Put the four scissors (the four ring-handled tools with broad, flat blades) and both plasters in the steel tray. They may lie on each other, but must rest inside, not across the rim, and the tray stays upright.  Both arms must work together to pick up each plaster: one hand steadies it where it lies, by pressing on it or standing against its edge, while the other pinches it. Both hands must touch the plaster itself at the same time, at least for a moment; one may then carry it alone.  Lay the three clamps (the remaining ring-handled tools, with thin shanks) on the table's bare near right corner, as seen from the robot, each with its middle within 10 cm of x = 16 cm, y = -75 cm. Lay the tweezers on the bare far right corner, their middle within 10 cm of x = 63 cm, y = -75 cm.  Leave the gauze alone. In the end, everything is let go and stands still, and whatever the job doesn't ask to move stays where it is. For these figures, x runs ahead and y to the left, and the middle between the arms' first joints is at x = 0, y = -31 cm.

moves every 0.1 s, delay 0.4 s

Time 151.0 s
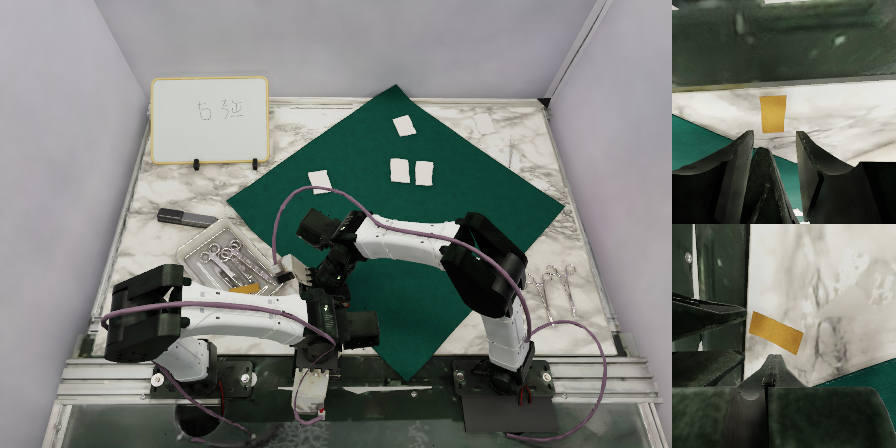C561 R495733316457575449488551585000 L494734307499600500400499508038

R497496499499498503500
R498497500
R499498500
hold
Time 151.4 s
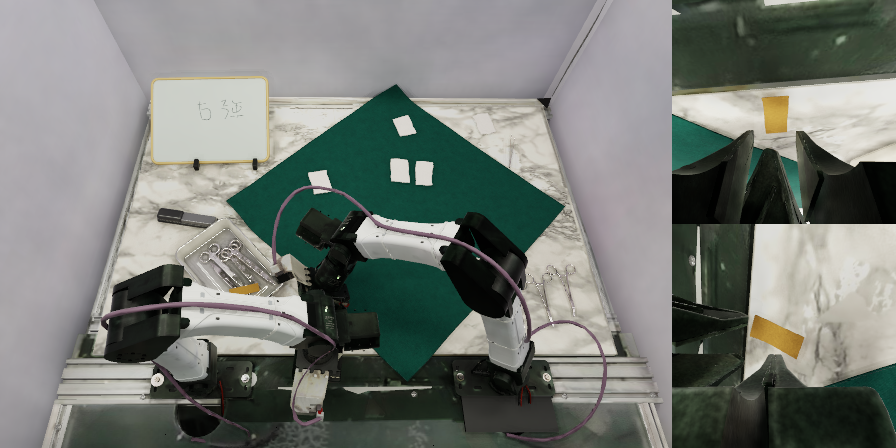C561 R494733315456573448486551585000 L494734307499600500401499510038

hold
hold
hold
hold
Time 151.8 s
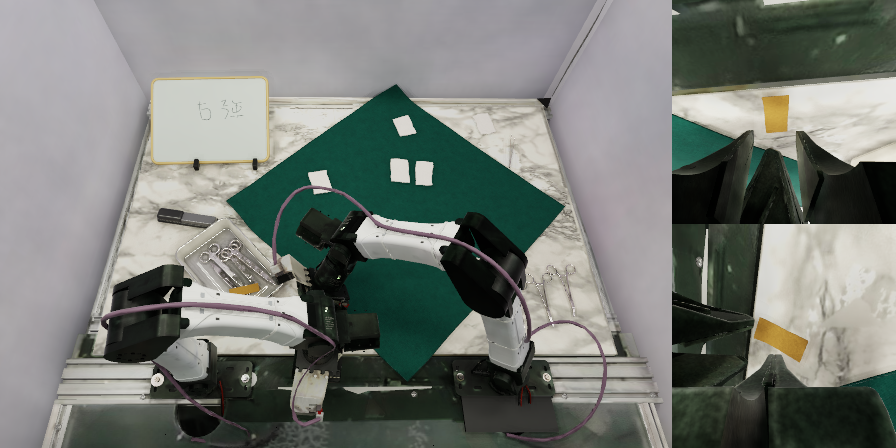C561 R494732315455572447483552584000 L494734307499600501401499511038

hold
hold
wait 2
R499500501500501500507 L502502499
R498500501 L502506497
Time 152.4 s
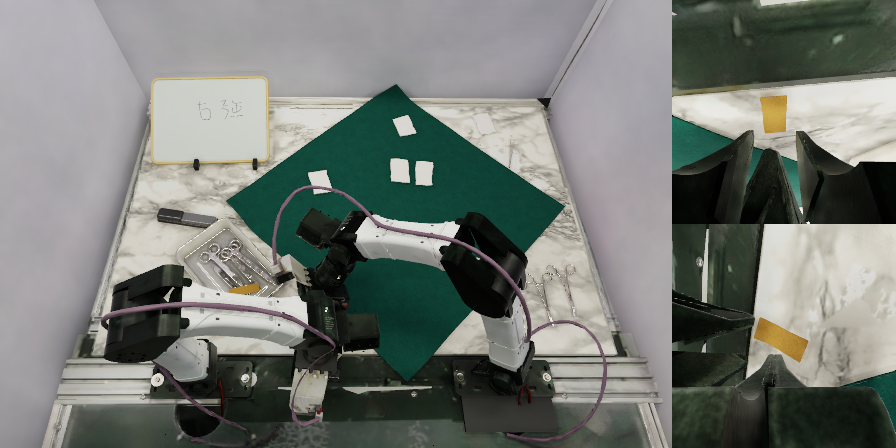C561 R494732315455572447483552584000 L494734307499600501401498511038

R497502502 L502508497
R496504502 L501511498
R496506502 L500514500
R496508502 L498518500
R497509501 L496521500
R497510501 L496522500
R498510500 L496522500
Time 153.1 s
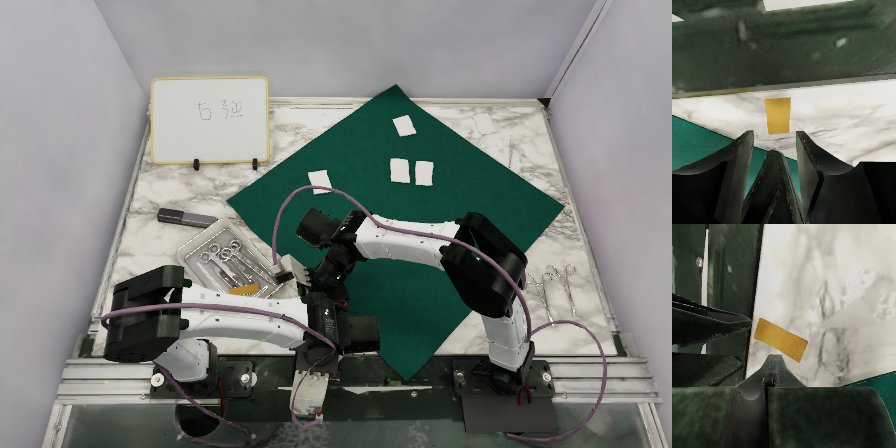C561 R494732315455572447483552584000 L494734306499600501401499512038

R499512500 L497522500
R501512499 L496521500
R502513498 L496521500
R503514498 L496517500
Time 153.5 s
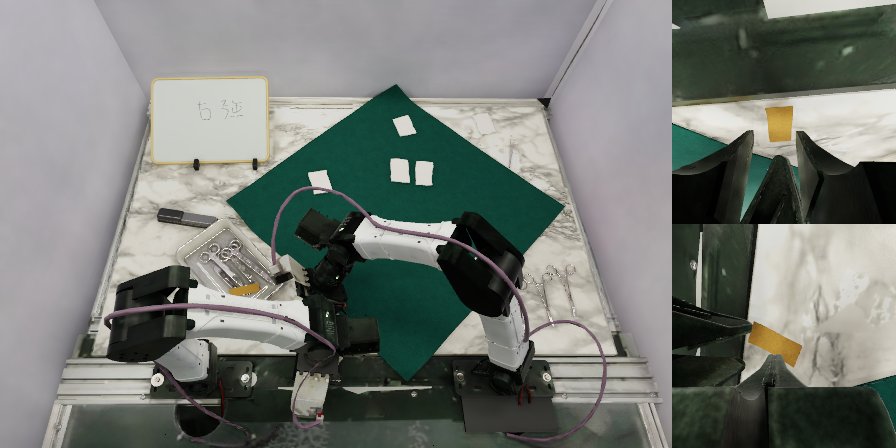C561 R493734315454571447483551584000 L495737306500600501401500512038

R505516497 L496514500
R507517497499501497500 L496511500
R508517497498501497500 L495510500
R507515498499501497500 L494509500
